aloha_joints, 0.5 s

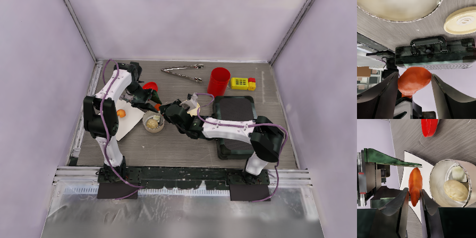R joints 65 97 64 2 38 84, 274 102 188, 84 36 -41, -17 -54 -82, 14. L joints -10 106 89 -77 28 -80, 298 139 163, -15 -45 -88, 95 -32 0, 42. Camera -198 39 981, 47 -1 -88, 1 -100 1
[-0.183, 1.843, 1.549, -1.346, 0.485, -1.405, 0.48, 1.133, 1.694, 1.115, 0.037, 0.658, 1.469, 0.16]

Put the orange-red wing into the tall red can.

[-0.183, 1.843, 1.549, -1.346, 0.485, -1.405, 0.66, 1.134, 1.690, 1.112, 0.045, 0.657, 1.475, 0.02]
